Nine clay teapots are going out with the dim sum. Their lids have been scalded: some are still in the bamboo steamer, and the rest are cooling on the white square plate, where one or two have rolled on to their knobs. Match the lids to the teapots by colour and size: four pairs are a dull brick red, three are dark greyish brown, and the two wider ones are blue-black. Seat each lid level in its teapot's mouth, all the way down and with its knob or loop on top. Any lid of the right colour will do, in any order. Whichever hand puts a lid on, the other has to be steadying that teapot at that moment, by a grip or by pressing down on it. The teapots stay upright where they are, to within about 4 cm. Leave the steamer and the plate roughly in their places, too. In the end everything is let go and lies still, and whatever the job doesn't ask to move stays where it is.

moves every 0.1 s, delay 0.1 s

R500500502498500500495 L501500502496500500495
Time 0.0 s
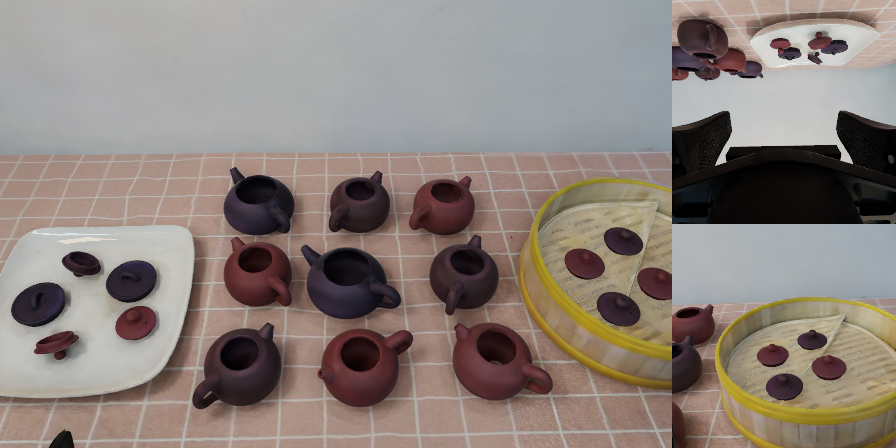C546 R578594295498522598600502501100 L434600292505534594400499506100

R500500503495500501495 L501500504491500501495
R500500505493500500490 L503500508487501501490
R500496506492500500490 L504499510485501501490
R501496509490500499490 L509500516482503501490
R501496511489500499490 L514500520481505501490
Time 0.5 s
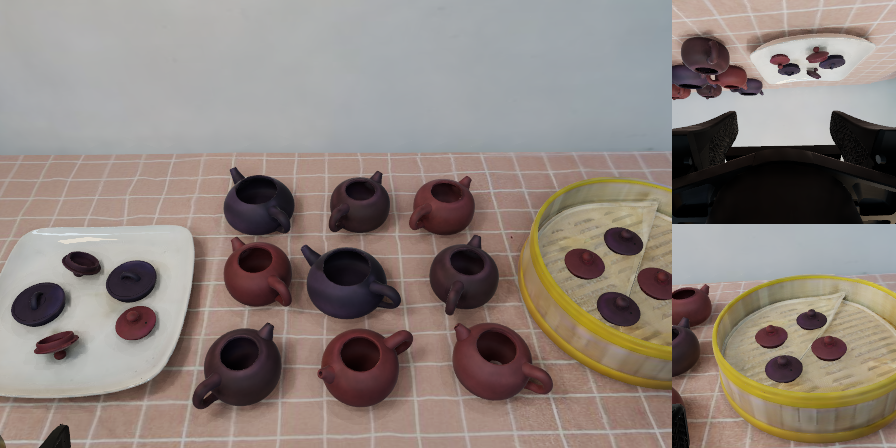C546 R578596296499531595600504500087 L435601294504549587400497507085

R501498515487500499490 L524501525480509501490
R501499518485501499490 L530502529481511502490
R502499521486501499490 L535503530486513503490
R503499521488501499490 L536504529490513503491
R503500520489501499490 L536503528493513503495
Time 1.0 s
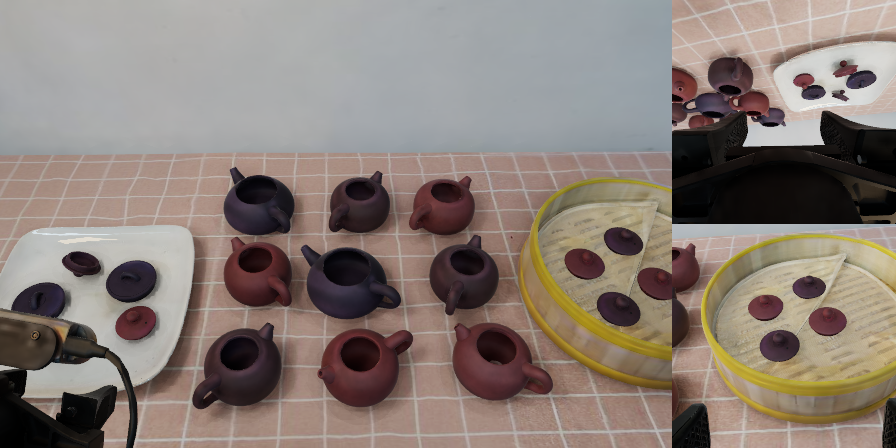C546 R578596302499550587600503499068 L444602304513571569402497522067

R503501521490500498490 L537502528498513504500
R504502523490500498490 L539502528502513504500
R504504523490500498490 L541502528504513505500
R504502517493500499490 L530500521504509503500
R504502518493499499490 L531501520504509501500
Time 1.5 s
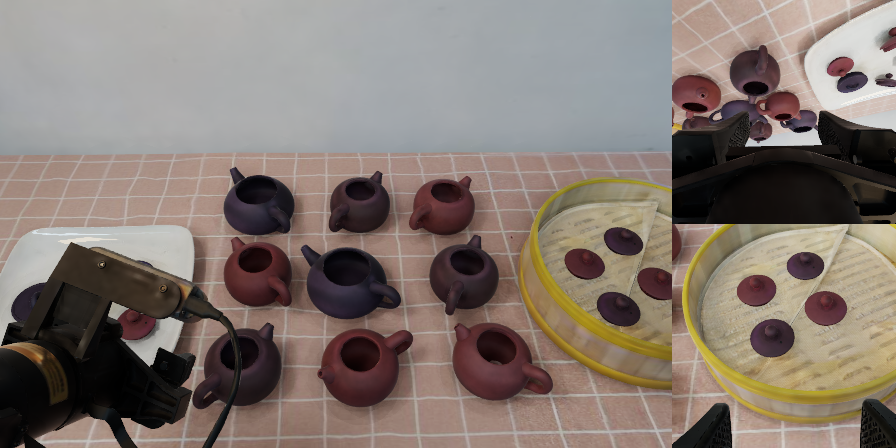C546 R579598310501563578600501498050 L458605314519575563408490539064

R504503521492498498490 L534501521505510499500
R505504525491496498490 L541502524505511499500
R504503519494497498490 L532501518504509499500
R504504519494496498490 L534501518504509498500
R504506521494495499490 L537502519504510497500
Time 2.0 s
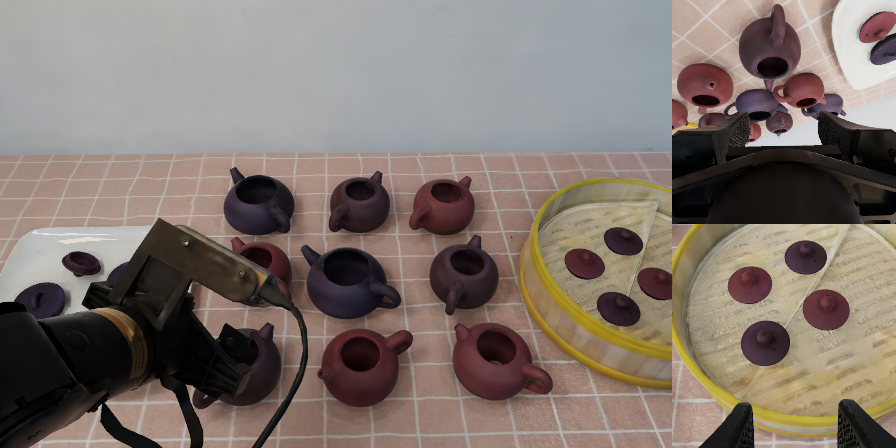C546 R581601318499571570600500501032 L470606322525572564414486550064

R506506526493494498493 L543503522504511495500
R504504520495495499500 L534501516503508496500
R504504520497494499500 L534501516503508495500
R505505522497493500500 L537502517503509495500
R505507526497492500500 L544504520504511494500
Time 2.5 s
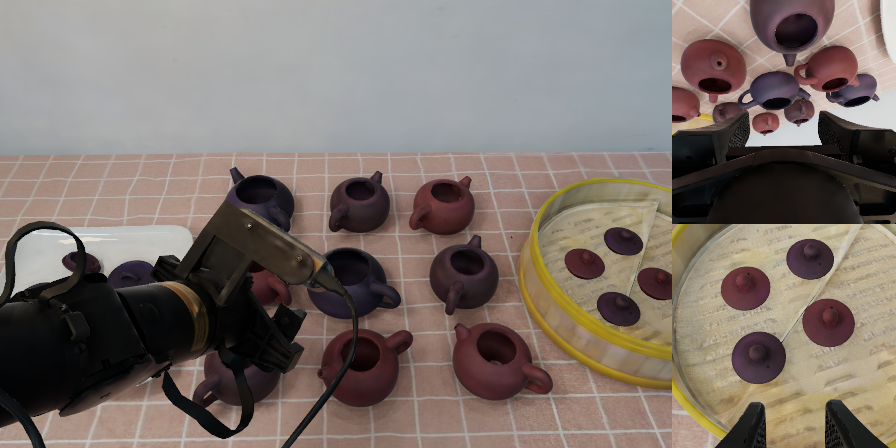C546 R582604326496577564600499508024 L482608329535569563420487559064

R504504520498494500500 L535502514503509495500
R504505520499493500500 L535502514503509495500
R505506522499492500500 L538502516502510494500
R506507527500491500500 L544503518502511492500
R504504520500493501500 L535502512501509493500
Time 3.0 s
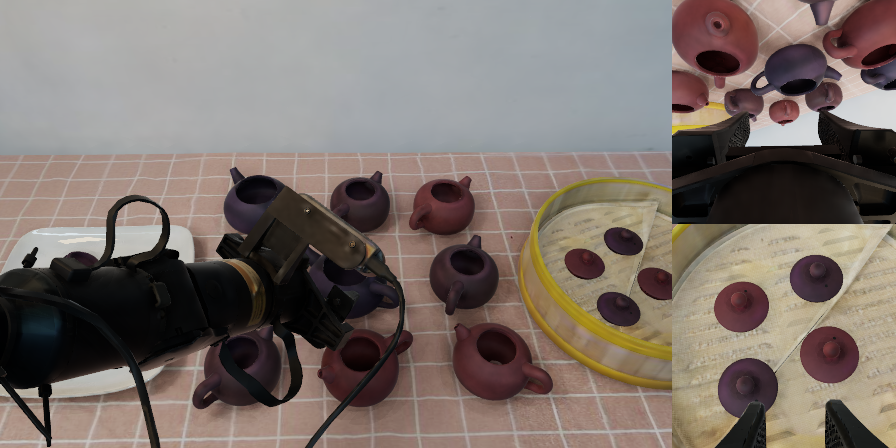C546 R584607335489579561599500517024 L495610337546565560427489568064

R503505520502493501500 L535503512500510493500
R503506522502492501500 L538503514499511493500
R504508526503491501500 L544504517498513492500
R503504519503493501500 L533503511498510493500
R503505519503494500500 L532505511499509494500
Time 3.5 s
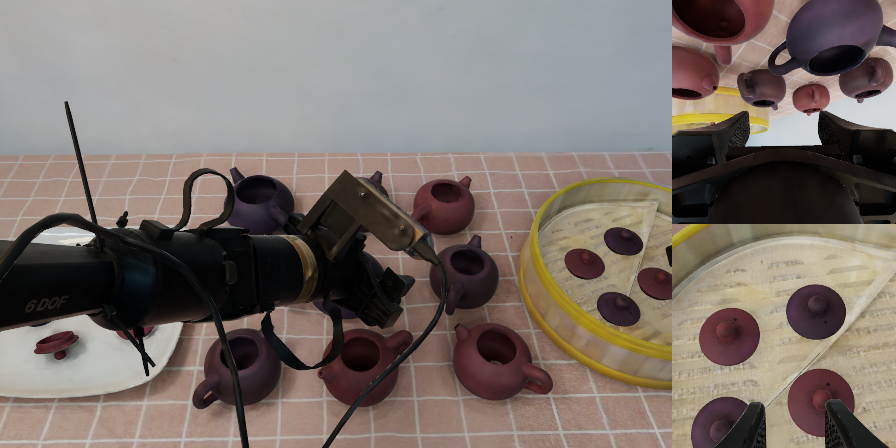C546 R586611344483578560596501527024 L510612343560560553438494578064

R504506521503494500500 L534505514499509494500
R505507523504494500500 L538506517500510493500
R504504517503495501500 L529504511499508495500
R503505516502496501500 L525505508500506496500
R502505516502496501500 L523505507500504496500
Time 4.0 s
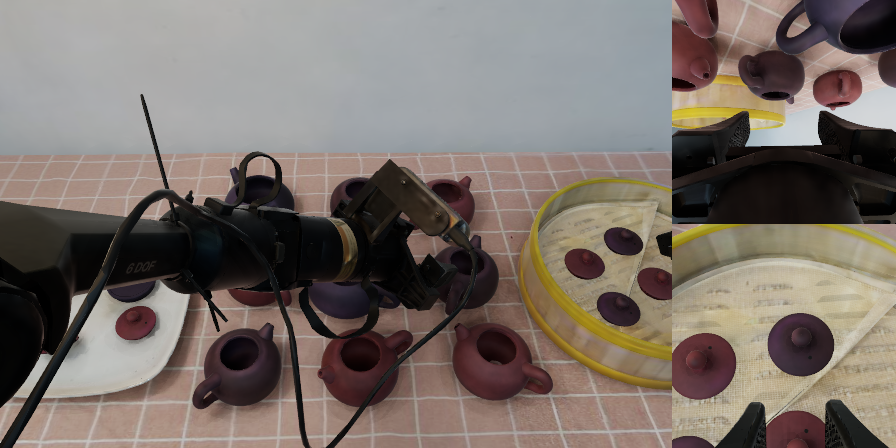C546 R588615351479576562595500533024 L522615349569556545447498585064

R501506515502496501500 L524505508501504496500
R501505513502497501500 L522505506501504497500
R501502510 L518502503500503497500
R500502509 L513503501
R498503507 L510505499
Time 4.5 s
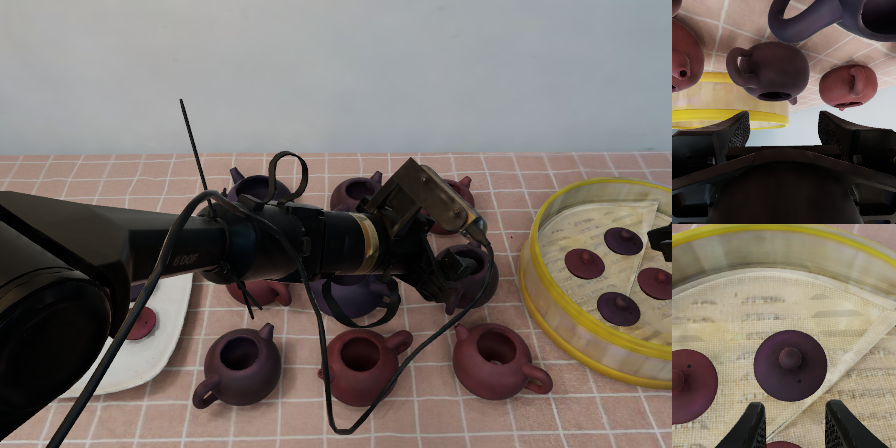C546 R588618356477575562594500535024 L528618353572554543450498586064

R498504507 L509507498
R497504507 L509508499
R497504508 L509506499
R498504509 L509506500
R499502507 L508503499
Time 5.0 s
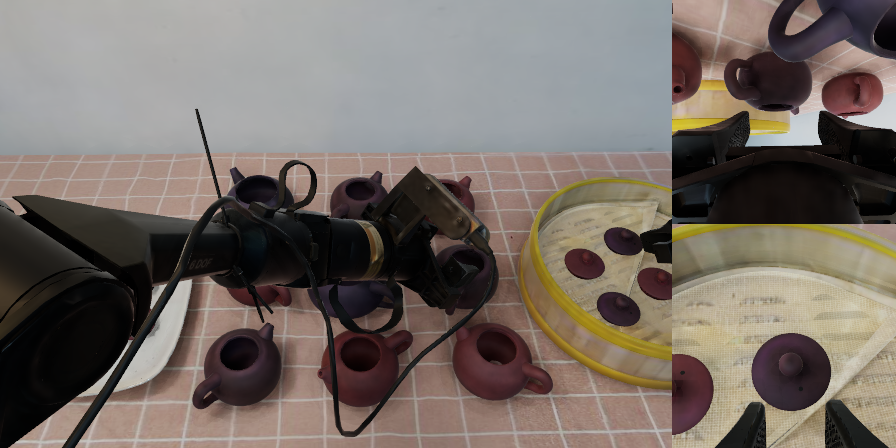C546 R588621358476575561593501536024 L529621353572555543450498587064

R500500506 L507500499
R500498504 L506498498
R500497504 L506498498
R500497503 L506498498
R500497503 L506498498
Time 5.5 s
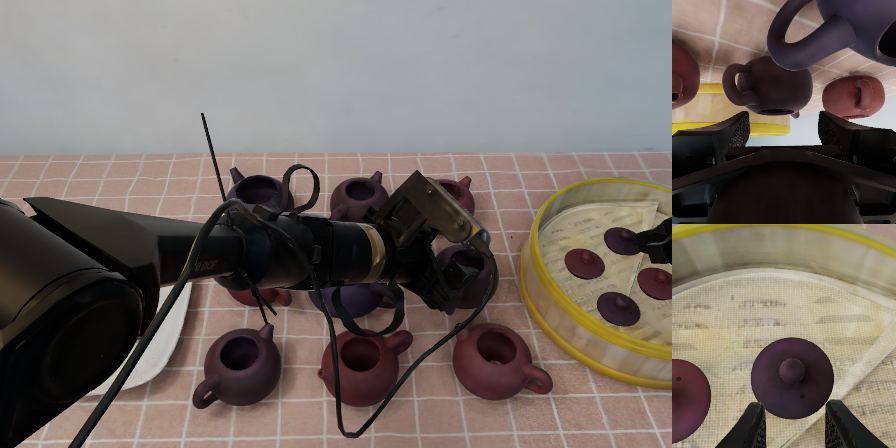C546 R587622358476575561593501536024 L530622353572554543450498587064

R500497503 L505498498
R500498502 L503499499
hold
hold
hold
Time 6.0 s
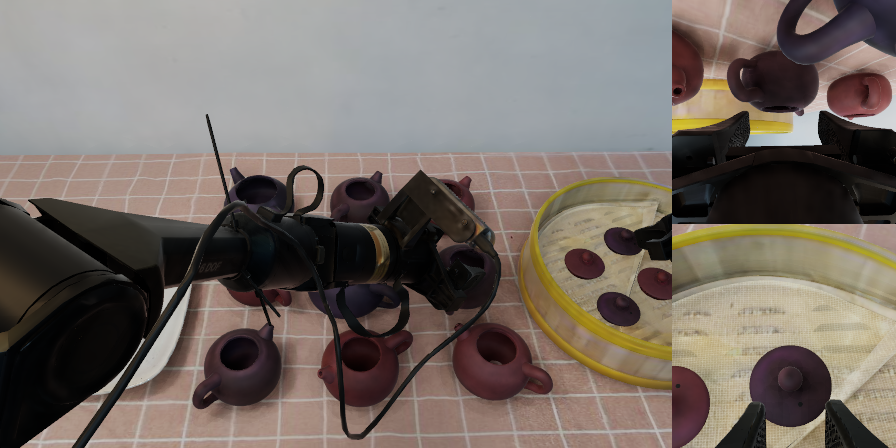C546 R587621359476575562593500536024 L531622353573553542451499587064

hold
R497506507
R494513514
R493517516
R493517515
R496510509
R498504504
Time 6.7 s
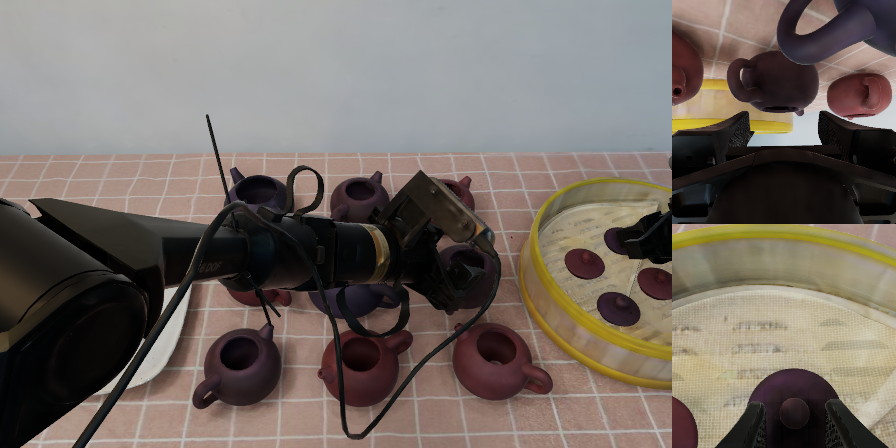C546 R585626364476575562593500536024 L531622353573553542451499587064

hold
hold
R500506500500499500495
R500512499500499500495
R500505500500499500490
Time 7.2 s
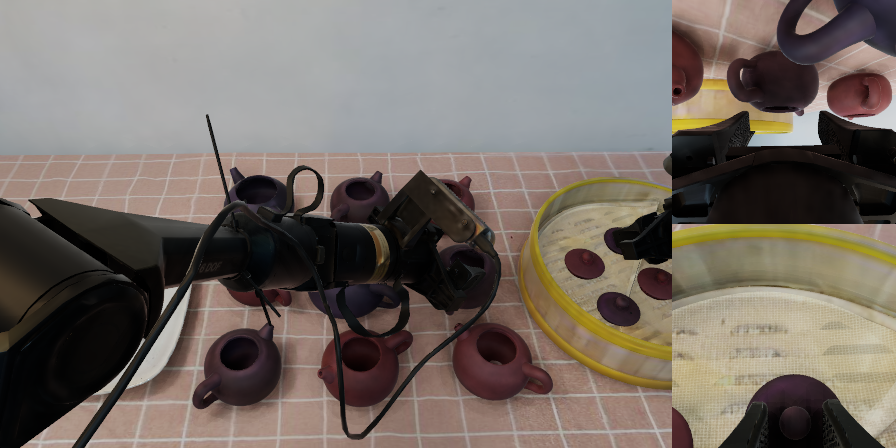C546 R585627365476575562593500536021 L531622353573553542451499587064

R500498499499500500490
R500499498498500501492
R500501497498500500494
R500501497499499500495
R500501497499499500495
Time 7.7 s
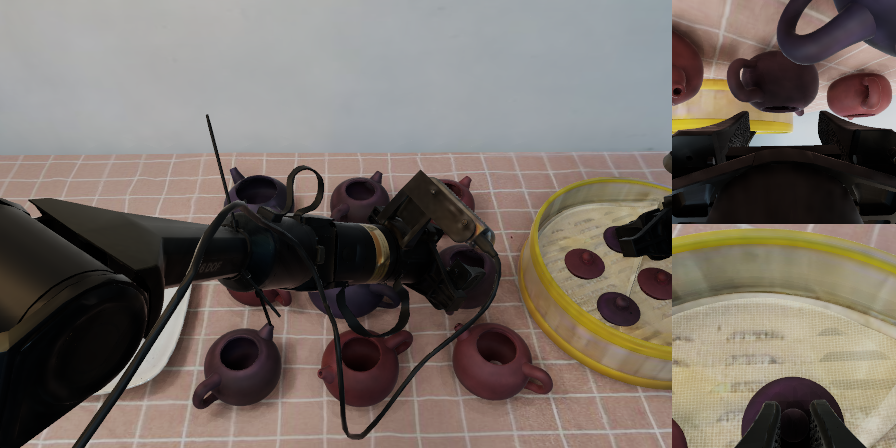C546 R585627366476574562593500536012 L531622353573553542451499587064

R499501497499499500505
R500493497501499500500
R500486497503499500500
R498473498506497499500
R496463498508495499500
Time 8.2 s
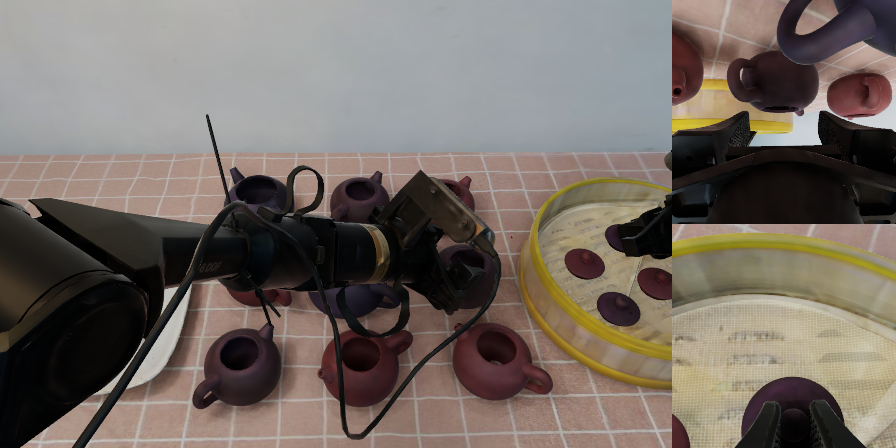C546 R585625365476574563593498537012 L531622353573553542451499587064

R489461498508489498500
R482464496507483498500
R474472496504478497500
R470477496503477497500
R467483496501476497500
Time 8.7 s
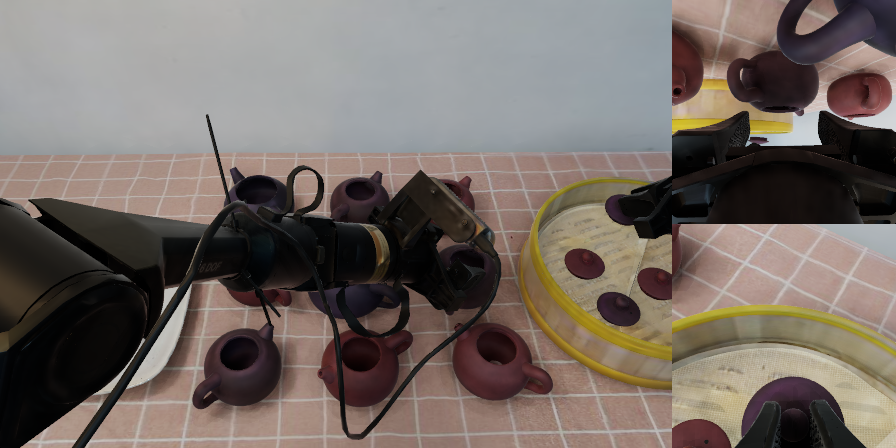C546 R580613365467569564584491553012 L531622353573553542451499587064

R465488495500476497500
R464492495499476497500
R464497494497476496500
R465501494496477496500
R466502494496477495500
